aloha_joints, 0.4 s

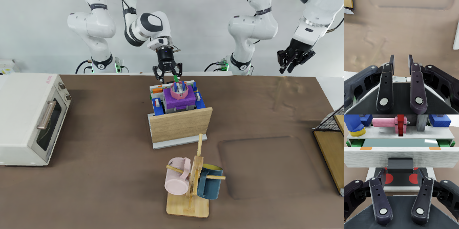R joints -16 -44 70 -151 -72 173 124, 344 -15 157, 86 17 -48, 19 -98 0, 58. L joints -19 -28 11 -124 5 97 -10, 410 430 316, 0 0 -100, 11 -99 0, 28. Camera 1031 -35 884, -58 3 -81, 1 100 2
[-0.335, -0.494, 0.192, -2.166, 0.085, 1.697, -0.181, 0.32, -0.282, -0.768, 1.220, -2.638, -1.252, 3.015, 2.169, 0.65]

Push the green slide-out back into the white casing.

[-0.335, -0.494, 0.192, -2.166, 0.085, 1.697, -0.181, 0.32, -0.293, -0.856, 1.231, -2.639, -1.280, 3.044, 2.233, 0.66]
